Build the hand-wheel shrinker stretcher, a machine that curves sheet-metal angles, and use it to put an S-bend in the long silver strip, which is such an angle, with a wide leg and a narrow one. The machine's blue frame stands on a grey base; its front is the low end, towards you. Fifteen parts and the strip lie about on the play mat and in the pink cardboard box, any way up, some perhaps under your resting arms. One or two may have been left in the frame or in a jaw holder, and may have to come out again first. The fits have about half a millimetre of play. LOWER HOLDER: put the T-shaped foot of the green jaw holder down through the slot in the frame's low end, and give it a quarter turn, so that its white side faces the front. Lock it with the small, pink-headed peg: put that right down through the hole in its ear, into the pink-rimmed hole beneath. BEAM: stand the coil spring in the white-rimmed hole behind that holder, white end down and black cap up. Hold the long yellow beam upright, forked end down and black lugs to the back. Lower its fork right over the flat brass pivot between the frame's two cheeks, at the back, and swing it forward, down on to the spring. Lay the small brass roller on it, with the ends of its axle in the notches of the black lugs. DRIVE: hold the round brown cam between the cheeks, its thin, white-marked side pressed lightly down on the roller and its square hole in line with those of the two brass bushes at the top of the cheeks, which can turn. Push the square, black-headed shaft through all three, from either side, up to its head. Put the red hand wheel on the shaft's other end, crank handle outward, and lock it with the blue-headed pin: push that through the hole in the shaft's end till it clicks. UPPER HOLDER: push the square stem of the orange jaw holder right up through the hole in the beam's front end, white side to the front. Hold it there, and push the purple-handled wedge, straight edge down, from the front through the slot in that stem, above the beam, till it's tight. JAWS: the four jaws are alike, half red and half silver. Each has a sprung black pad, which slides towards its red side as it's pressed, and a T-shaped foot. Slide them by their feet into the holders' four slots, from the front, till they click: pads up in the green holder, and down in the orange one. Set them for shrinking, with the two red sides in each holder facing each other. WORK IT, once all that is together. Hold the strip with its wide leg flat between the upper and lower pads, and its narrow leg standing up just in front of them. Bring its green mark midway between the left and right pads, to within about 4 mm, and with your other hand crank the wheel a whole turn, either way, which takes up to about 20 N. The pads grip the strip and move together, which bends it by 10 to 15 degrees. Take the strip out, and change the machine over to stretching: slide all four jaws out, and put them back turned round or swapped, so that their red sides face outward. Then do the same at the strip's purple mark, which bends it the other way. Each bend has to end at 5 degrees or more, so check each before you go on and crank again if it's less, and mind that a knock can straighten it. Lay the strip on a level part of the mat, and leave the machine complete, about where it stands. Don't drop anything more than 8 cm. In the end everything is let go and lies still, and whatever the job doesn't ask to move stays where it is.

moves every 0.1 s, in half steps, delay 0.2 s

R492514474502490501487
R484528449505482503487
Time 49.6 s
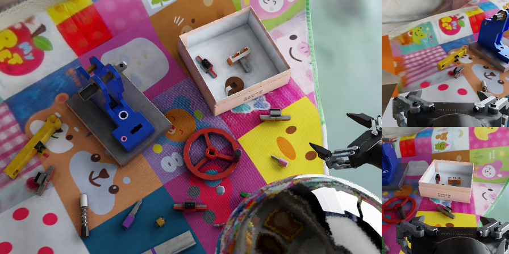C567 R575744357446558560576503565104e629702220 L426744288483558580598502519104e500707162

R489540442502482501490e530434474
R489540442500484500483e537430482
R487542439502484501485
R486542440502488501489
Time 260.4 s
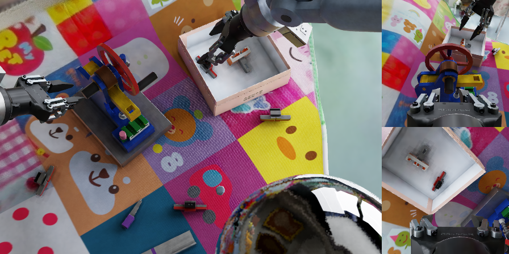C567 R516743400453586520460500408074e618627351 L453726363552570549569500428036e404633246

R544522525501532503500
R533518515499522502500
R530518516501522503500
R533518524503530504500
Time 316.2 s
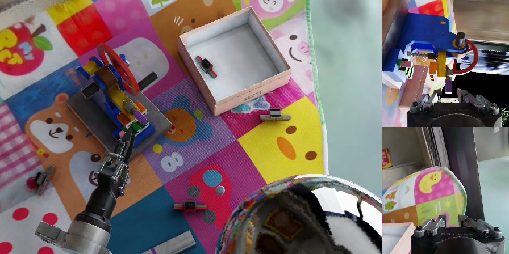C567 R605727435432531567574524563023e662651310 L479734347530504595494400506030e409689212

R534432531503514488500
R512434532500514485500
R488432536499512482500e501476487
R474430532502508486500e500482496
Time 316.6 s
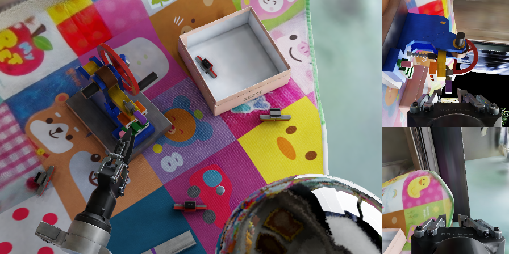C567 R612718441444538574582516554023e664647306 L479734347530504595494400506030e409689212

R455460521498506486500
R433480515496504485500
R413480512497498488500
R416492505495496491500
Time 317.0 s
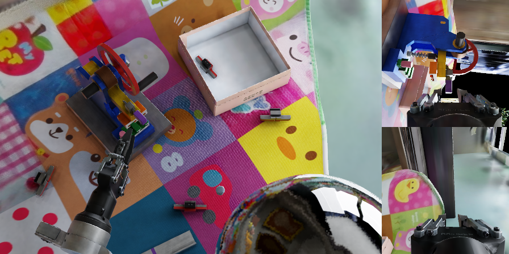C567 R608709446453545576587507549023e664646306 L479734347530504595494400506030e409689212

R420502500495498491500
R419510498493498490500
R416514492494496493500 Le504504491
R423518491494496493500 Le504504491
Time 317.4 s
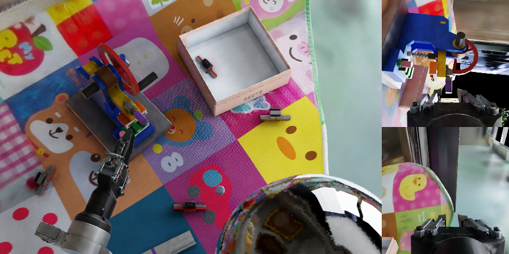C567 R591711447458553573587501549023e662653312 L479734347530504595494400506030e409689211

R425524485494496493500
R449510492
R454516485496496498500
R451526482494496495500
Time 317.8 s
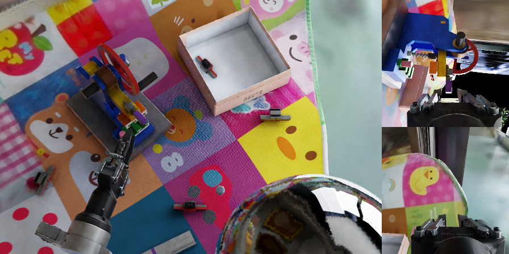C567 R578715445458558570586500551023e659659317 L479734347530504595494400506030e410689211

R430534474492494494500
R457518484495496497500
R460520481496496498500
R454530476495498496500
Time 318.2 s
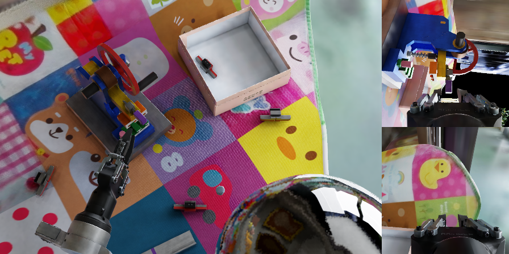C567 R569721441459562567585499553023e656663321 L479734347530504595494400506030e410689211

R435542465492496494500
R456524477495496497500
R462522478495496497500
R457532473493496497500
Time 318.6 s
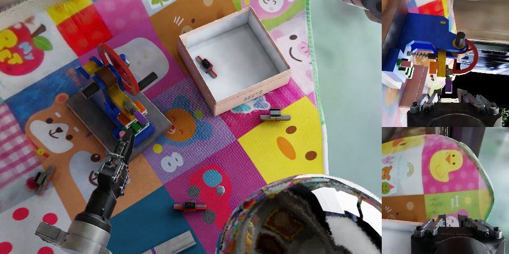C567 R561727437461566564584498554023e654667324 L479734347530504595494400506030e410689211

R441542461491494496500
R463526474495496497500
R466526473495496497500e489498515
R463536465493498497500e484498519
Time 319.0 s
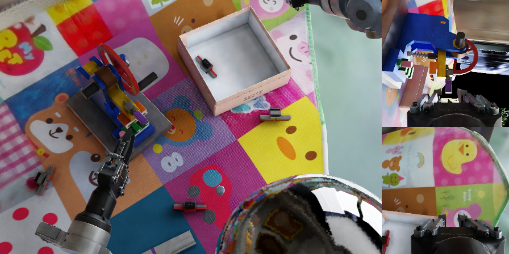C567 R553733432461570560582498557023e650670328 L479734347530504595494400506030e410689211

R450542457491496496500
R465524471495496497500
R470524470496496498500
R467534462494496495500
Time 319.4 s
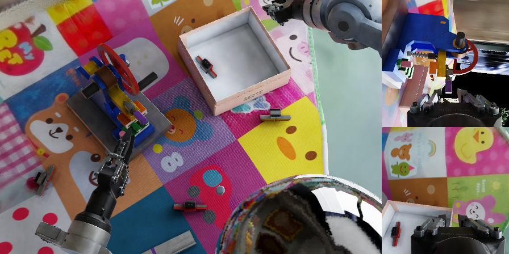C567 R546740425462574555581498558023e647672331 L479734347530504595494400506030e410689211

R451546449489494495500e477506525
R467526467495496497500e484492519
R473522472496498498500
R468532461493498497500
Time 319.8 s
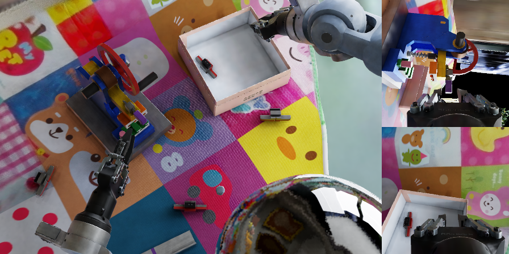C567 R540748418463578551580498560023e644674334 L479734347530504595494400506030e410689211

R457544445491494496500
R473528463495496497500
R477528463495496497500e486490516
R472534456493496497500e481490522
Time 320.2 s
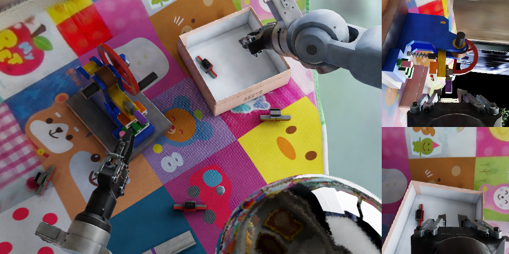C567 R535754411465581547579499561023e641675337 L479734347530504595494400506030e410689211

R467538447491494496500
R476524467495496497500
R482520472496498498500
R483522470495498497500e484492515
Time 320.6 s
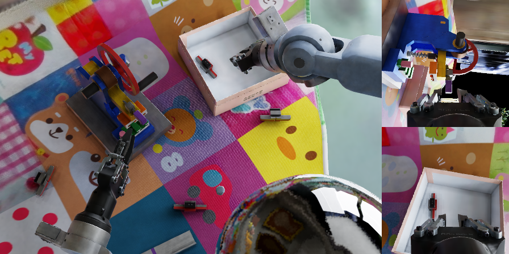C567 R530760404466584543577499563023e638674340 L479734347530504595494400506030e410689211

R481522469495498497500e483488517
R486512482
R488510483498498499500
R491510482
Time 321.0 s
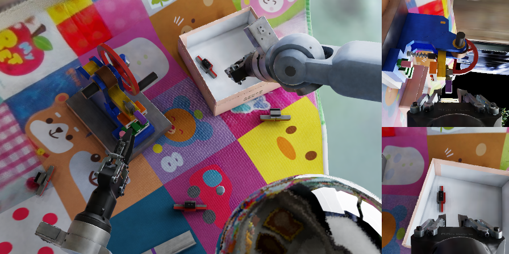C567 R528764399467585540577500564023e636674342 L479734347530504595494400506030e410689211

R492510485e490486513
R492510485496498498500e489482515
R490504489
R491504491
